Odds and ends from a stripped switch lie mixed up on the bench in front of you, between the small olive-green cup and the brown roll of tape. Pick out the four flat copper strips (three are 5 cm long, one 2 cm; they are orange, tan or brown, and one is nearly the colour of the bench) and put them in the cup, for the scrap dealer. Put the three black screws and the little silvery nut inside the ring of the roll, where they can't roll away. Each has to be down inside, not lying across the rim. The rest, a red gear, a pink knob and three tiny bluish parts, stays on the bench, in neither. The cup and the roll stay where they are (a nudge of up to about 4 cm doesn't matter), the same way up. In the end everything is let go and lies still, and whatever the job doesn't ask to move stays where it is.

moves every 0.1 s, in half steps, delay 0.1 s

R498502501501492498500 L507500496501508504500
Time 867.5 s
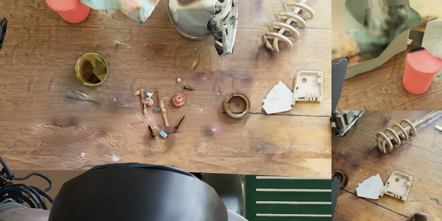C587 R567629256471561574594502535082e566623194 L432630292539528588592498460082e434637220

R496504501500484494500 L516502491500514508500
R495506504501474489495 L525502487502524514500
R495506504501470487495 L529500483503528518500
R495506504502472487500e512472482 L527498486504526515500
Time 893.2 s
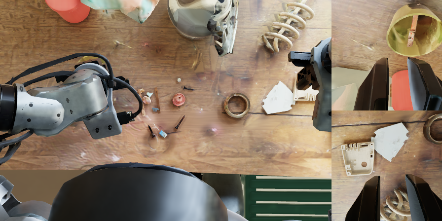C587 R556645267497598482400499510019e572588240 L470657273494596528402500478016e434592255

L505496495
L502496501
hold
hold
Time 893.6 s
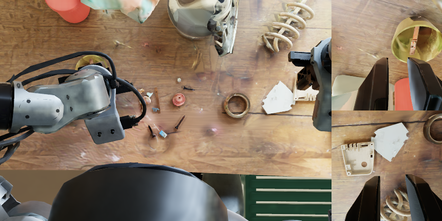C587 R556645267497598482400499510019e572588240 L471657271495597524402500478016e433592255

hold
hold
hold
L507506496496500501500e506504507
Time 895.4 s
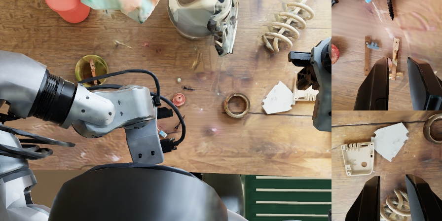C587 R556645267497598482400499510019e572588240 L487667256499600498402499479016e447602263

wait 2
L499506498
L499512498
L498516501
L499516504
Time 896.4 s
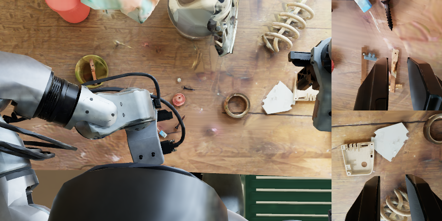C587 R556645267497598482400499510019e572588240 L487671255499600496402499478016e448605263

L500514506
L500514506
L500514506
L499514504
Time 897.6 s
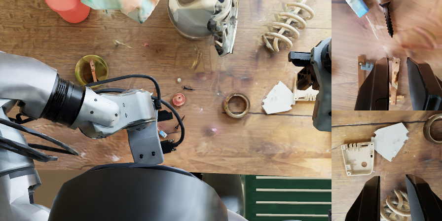C587 R556645267497598482400499510019e572588240 L487675255499600497402498479015e449607263

L501500502502500499485
L501500502500500500495
hold
hold
hold
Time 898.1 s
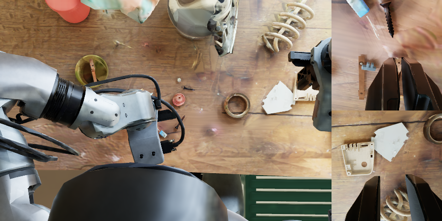C587 R556645267497598482400499510019e572588240 L487675255499600497402499479005e449607263

L496496501
L494492502
L494478502
L498466499
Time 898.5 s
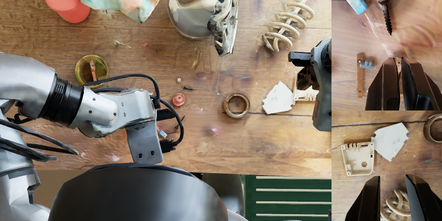C587 R556645267497598482400499510019e572588240 L486674256500600497402499479005e448606263

L491454507493486498496
L481450514484472496496
L471448521479462492496
L473448522476462490496
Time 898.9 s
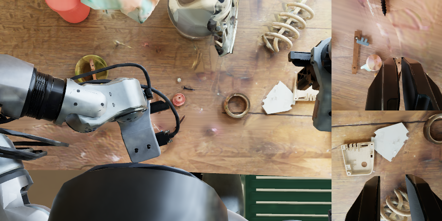C587 R556645267497598482400499510019e572588240 L483667258501600492405499468005e443602261

L470448527478460488496
L473446529477462486496
L483464520485476490496
L496480509494490493496
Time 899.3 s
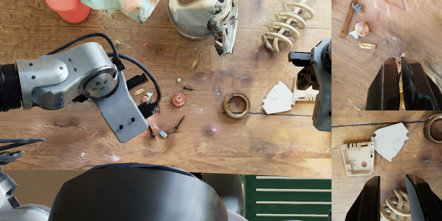C587 R556645267497598482400499510019e572588240 L477659262510597480415498447005e434597256

L503492503
L501494504
L502496501
L501496502
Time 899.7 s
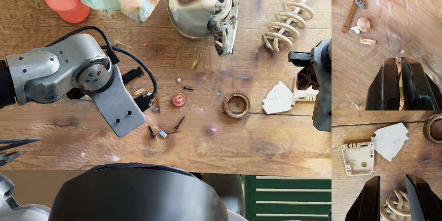C587 R556645267497598482400499510019e572588240 L477658262512597478416498445005e433596255

L501496502
hold
hold
hold
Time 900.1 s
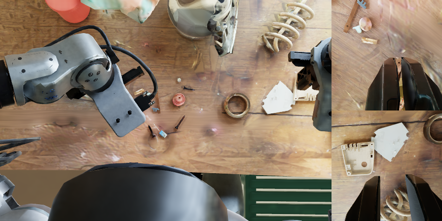C587 R556645267497598482400499510019e572588240 L477658262513597479417499445005e432596255

hold
L487500514493490496496
L474500526485478492496
L463502538482470487496
L461502538481470485496
L464502535482470482496
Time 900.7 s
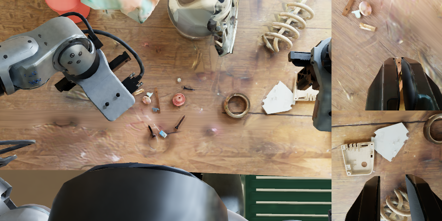C587 R556645267497598482400499510019e572588240 L473658267520594474424498435005e430597253

L470502534482470482496
L479504523484470480496
L488504516486470479496
L496512507492480486496
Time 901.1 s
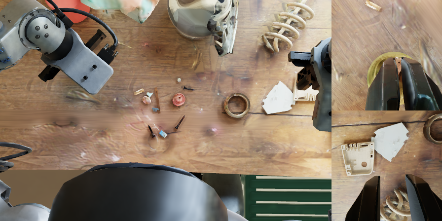C587 R556645267497598482400499510019e572588240 L468659271535588469437498423005e429599251

L498522507496490493496
L499528502
L500532500
L496530499
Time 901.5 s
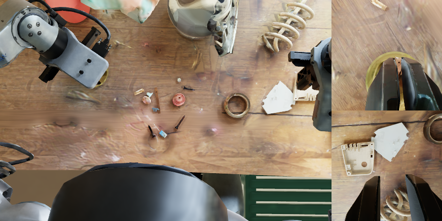C587 R556645267497598482400499510019e572588240 L468662272541586469442498419005e429602251

L498530499
L496526499
L498524499
L495516497499500502514
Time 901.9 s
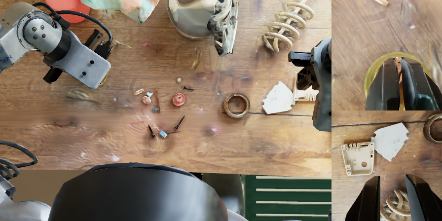C587 R556645267497598482400499510019e572588240 L468666272542585469442499419005e430604252

L495510497499500502511
L495508497499500502508
L495508497
L497506497
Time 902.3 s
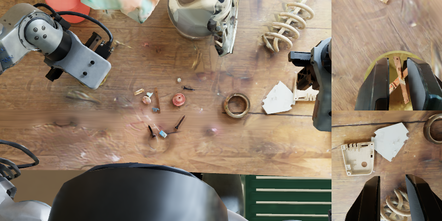C587 R556645267497598482400499510019e572588240 L468667272541586469442498419015e430604252

L497506497
L497494497
L498480499
L505472496506514507500
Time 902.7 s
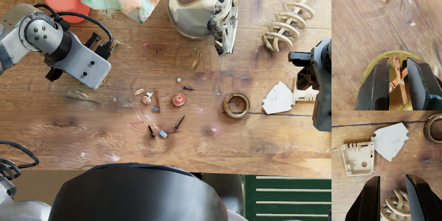C587 R556645267497598482400499510019e572588240 L467667272541586469442498418015e430604252

L516472498512528511500
L523476493515540516500
L523480491516540520500
L527480492520542517500
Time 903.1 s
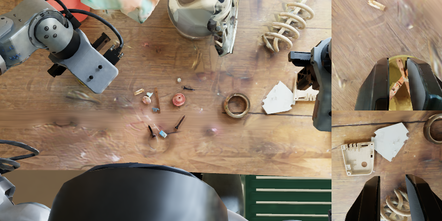C587 R556645267497598482400499510019e572588240 L470662272530590469430499428015e431601253

L527480492520540517500
L529480494521542515500
L529478494523542514500
L517486495515528508500
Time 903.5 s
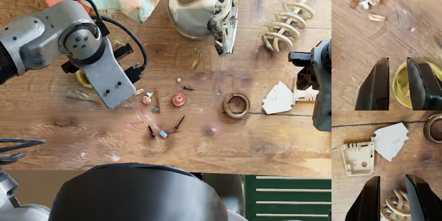C587 R556645267497598482400499510019e572588240 L475658271514596475415499448015e434598256

L508492498507512504500
hold
hold
hold
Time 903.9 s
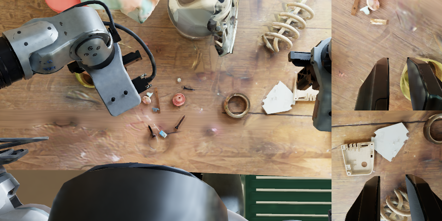C587 R556645267497598482400499510019e572588240 L477657270510597478411499454015e436597257

hold
hold
hold
hold
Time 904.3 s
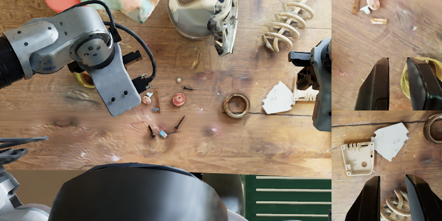C587 R556645267497598482400499510019e572588240 L477657271510597478411499455015e436597258

hold
L506506498502504501500e507502504
L520522496508514506500e523510516
L540540493514528513500e546520529
L557552490522538512500e564528534
L565554488527540509500e569530530
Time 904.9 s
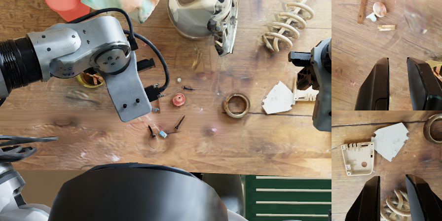C587 R556645267497598482400499510019e572588240 L482661270503598483406497466015e441598261

L561544487526536505500e562526522
L543530492519526501500e543520513
L518516497510512499500e518510505
L502508499
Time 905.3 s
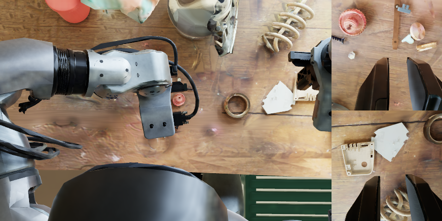C587 R556645267497598482400499510019e572588240 L493667268499600496401499487015e451602265

L497506497
L497504497
L497504497
L497504497
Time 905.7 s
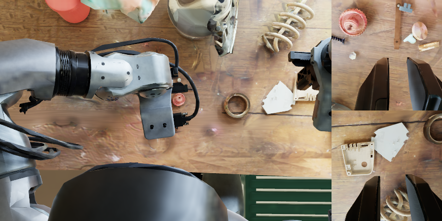C587 R556645267497598482400499510019e572588240 L493667268499600497401499488015e452603265

L498504499
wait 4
L501510504501508502500
L504520505500518500500
L503526503500516500500
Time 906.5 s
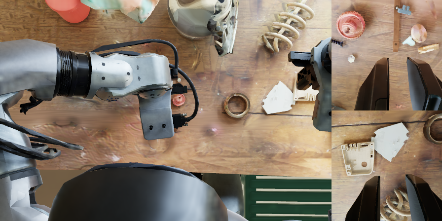C587 R556645267497598482400499510019e572588240 L493669268499600497401499490015e452603265

L500528500498510501500
L502524499
L502522499
L502516499
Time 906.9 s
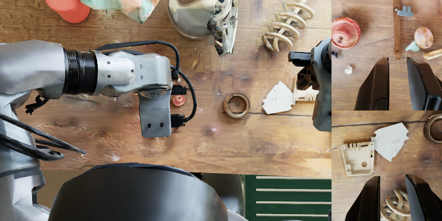C587 R556645267497598482400499510019e572588240 L493673268499600497400499495015e453605265

L502512499
L501508498
L501504498
L503504495500502500485
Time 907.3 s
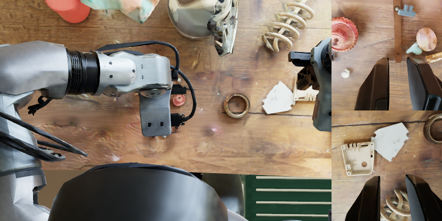C587 R556645267497598482400499510019e572588240 L493675268499600497400499495015e454606265

L503504495500502500485
L503504495500502500495
L501504496
L501504496
L501504496
L505502496
L507500496
L510498497
L513496496
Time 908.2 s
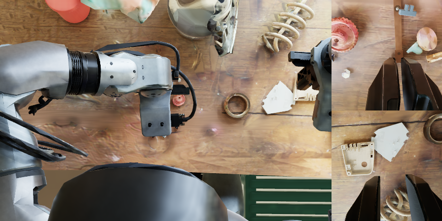C587 R556645267497598482400499510019e572588240 L493675268498600498400498496005e454606265

L512482497
L510466499
L483442505508514498496
L459430510516528498496
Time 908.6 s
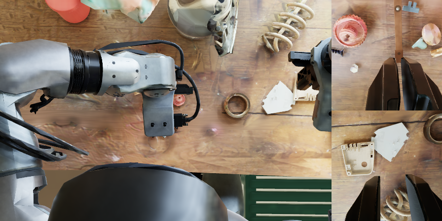C587 R556645267497598482400499510019e572588240 L494672269499600499400498496005e453604265

L438422509522540498496
L433426505522546498496
L456454498514532498496
L483482490504518501496
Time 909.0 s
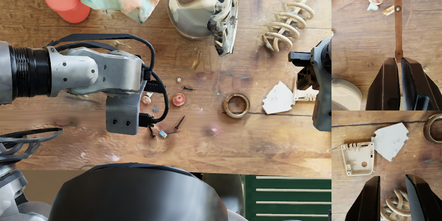C587 R556645267497598482400499510019e572588240 L483659273501599512401499513005e443594261

L504498491498508501496
L503498497
hold
hold
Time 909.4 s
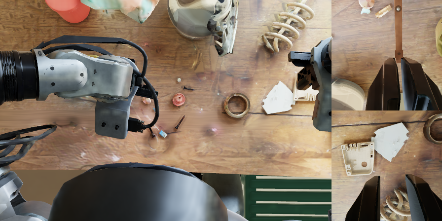C587 R556645267497598482400499510019e572588240 L482658272502599512402499519004e440592260

hold
hold
hold
L480500510506510498496
L458502520513520496496
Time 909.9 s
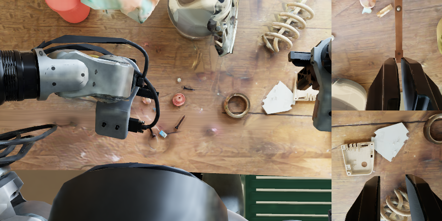C587 R556645267497598482400499510019e572588240 L482657272502599513402500520004e440592259

L437504533520528496496
L433506534520532496496
L440510530518534497496
L444512529518532497496
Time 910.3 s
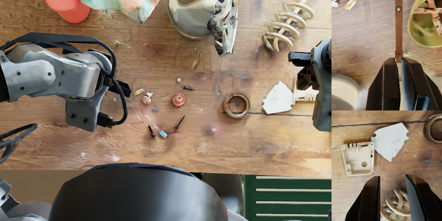C587 R556645267497598482400499510019e572588240 L473658276509597521406501534004e432591254

L462514519517532495496
L470518513515530494496
L485526504510520497496
L492534500504510501496
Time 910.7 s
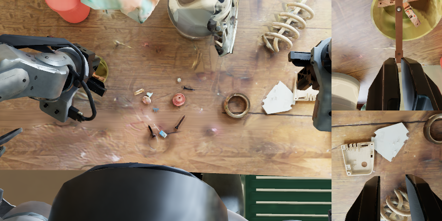C587 R556645267497598482400499510019e572588240 L467660280518594528413501550004e428591249

L496536501
L499534502
L497528503
L496524501
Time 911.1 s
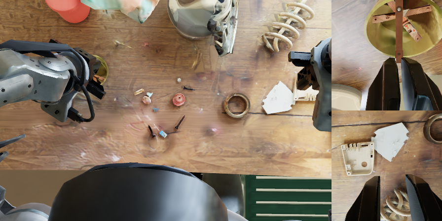C587 R556645267497598482400499510019e572588240 L467665280518594529415500553004e428593250

L496516499500500500514
L496510499500500500513
L496506499500500500510
L497506497
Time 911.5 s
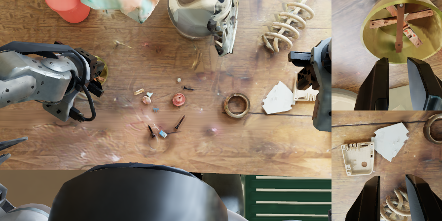C587 R556645267497598482400499510019e572588240 L466667280519594529415500553016e428595250

L497504497
L497504497
L498504499
L498490499
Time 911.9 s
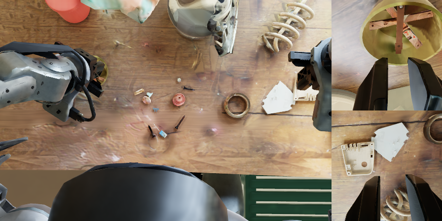C587 R556645267497598482400499510019e572588240 L466667280519594529415500553016e428595250

L498478501
L513464488493514504500
L530458475484528509500
L542456465479538514500
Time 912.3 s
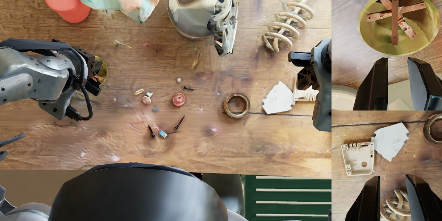C587 R556645267497598482400499510019e572588240 L467663280517594528417499556016e429592250

L544458458476538517500
L529474469482524511500
L510486483491508505500
L501496496
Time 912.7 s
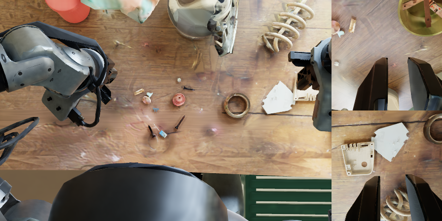C587 R556645267497598482400499510019e572588240 L473657275514598514430500572016e434588255

L502496499
L504496501
L504496499
L502496499
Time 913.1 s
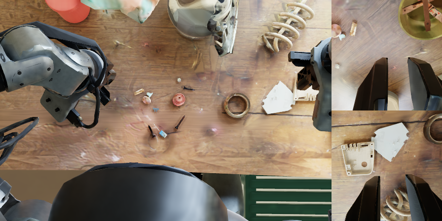C587 R556645267497598482400499510019e572588240 L473657275514598513430500571016e434588255

hold
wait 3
L504502499499504502500e505500505
L511512495495510505500e519504515
L521524488491520511500e537508529
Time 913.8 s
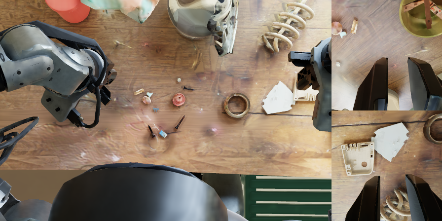C587 R556645267497598482400499510019e572588240 L474657275514598513431500572016e435588256

L530534481488528516500e555514538
L530544473485534521500e566520541
L531544470487534520500e571524536
L527540471489532520500e568524528
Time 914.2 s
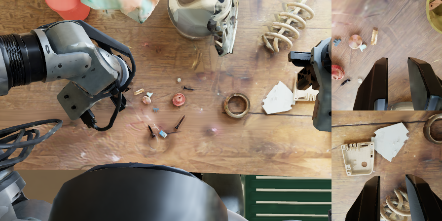C587 R556645267497598482400499510019e572588240 L481662271507600504446501584016e445590262

L522532475492526517500e557522519
L512524484495518512500e539516512
L502514493498508507500e518508505
L496508499
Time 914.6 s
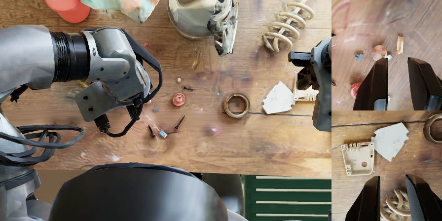C587 R556645267497598482400499510019e572588240 L486667267499600499459501591016e454593265

L494504500
L496504499
L496504499
L496504499
L496504501
hold
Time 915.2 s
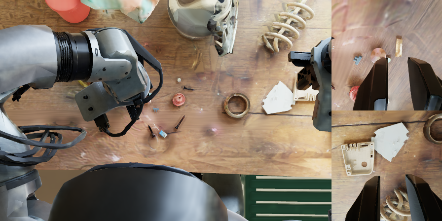C587 R556645267497598482400499510019e572588240 L485668267498600499459500591016e455593265

hold
hold
hold
L498510501
L497518503
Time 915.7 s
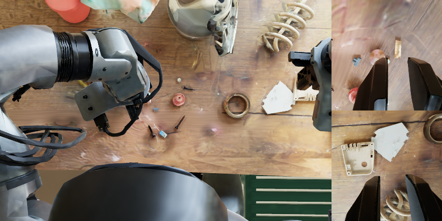C587 R556645267497598482400499510019e572588240 L485668267498600499459500591016e455594265

L497526505
L500526506
L502524506
L502520506
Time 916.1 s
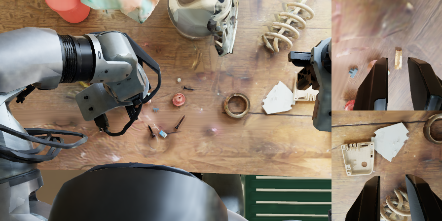C587 R556645267497598482400499510019e572588240 L484672267497600498459501591016e455597266

L501516504
L501512504
L503506503
L502504501
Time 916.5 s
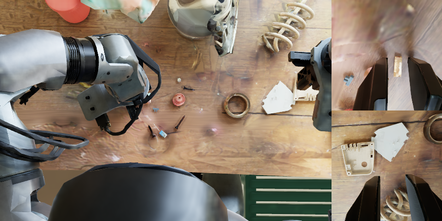C587 R556645267497598482400499510019e572588240 L484675267497600498459501591016e455599266

L501504502500500500484
L501504502500500500484
L503504495498500499494
L502504493
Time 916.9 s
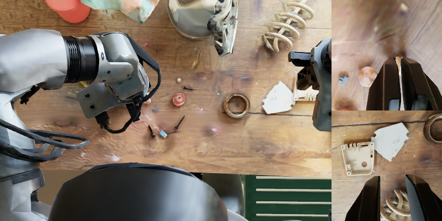C587 R556645267497598482400499510019e572588240 L484675268497600499459499591004e456598266

L502504493
L501504496
L501494496
L501486496
L503472495
L501460498
L494452502499482498497
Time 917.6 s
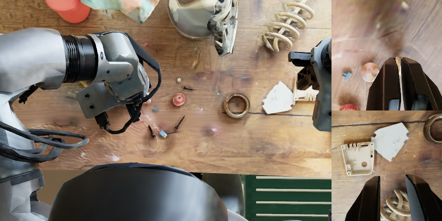C587 R556645267497598482400499510018e572588240 L484673268497600499460500592004e455597266

L485450504499466498497
L477450507498454499497
L475452507497454497497
L473452508497452497497
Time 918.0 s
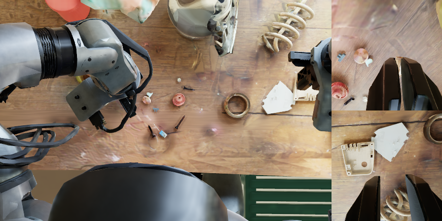C587 R556645267497598482400499510018e572588240 L480664270497600499443499582004e450591264

L471452506499452498497
L484468502498468499497
L495486497498486499497
L501496498
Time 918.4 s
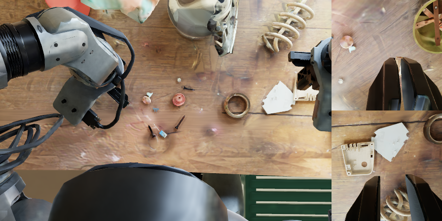C587 R556645267497598482400499510018e572588240 L475658271498600499425499567004e444586261

L501496498
L502496499
L502496499
hold
hold
